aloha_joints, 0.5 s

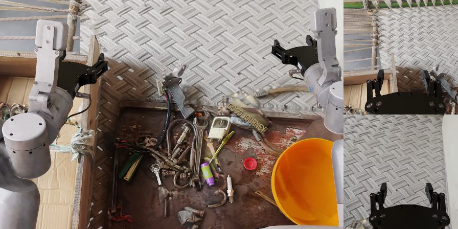R joints 8 9 -5 -88 4 39 7, 574 -227 160, 82 12 -56, 15 -99 1, 69. L joints 6 22 2 -126 -30 60 11, 472 232 286, 83 -12 -54, -15 -99 -1, 69. Camera 131 53 988, 31 0 -95, 1 -100 0
[0.111, 0.380, 0.028, -2.195, -0.521, 1.043, 0.191, 1.00, 0.136, 0.156, -0.086, -1.528, 0.067, 0.675, 0.124, 1.00]

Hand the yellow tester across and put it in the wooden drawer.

[0.111, 0.380, 0.028, -2.195, -0.521, 1.043, 0.191, 1.00, 0.148, 0.099, -0.109, -1.611, 0.067, 0.990, 0.077, 0.40]
